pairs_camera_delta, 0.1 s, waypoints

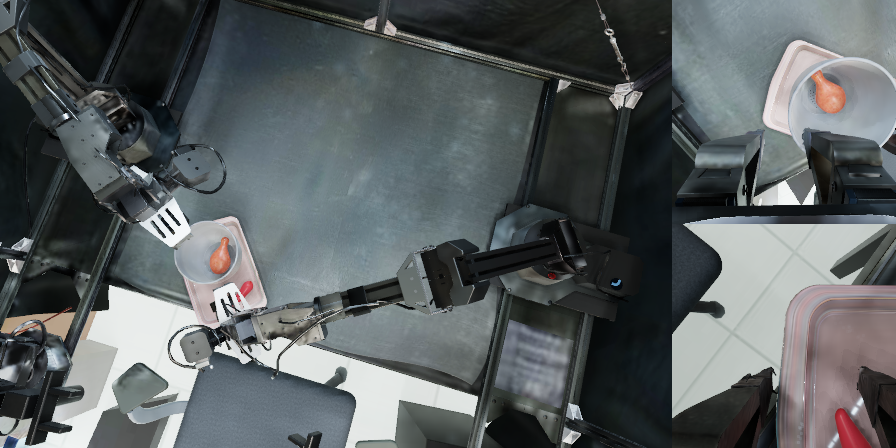R -237 197 915, -54 15 83, -35 -93 -6, 42. L -300 -4 809, 4 20 98, 67 72 -18, 31. Camera 960, 0 -19 -98

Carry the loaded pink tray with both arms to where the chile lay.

R: position x=-4 y=+4 z=+6 rotation rx=+0.2 ry=-1.3 rz=-0.3 grip=-9 | L: position x=-55 y=+17 z=+25 rotation rx=+11.4 ry=+18.9 rz=+7.9 grip=+10
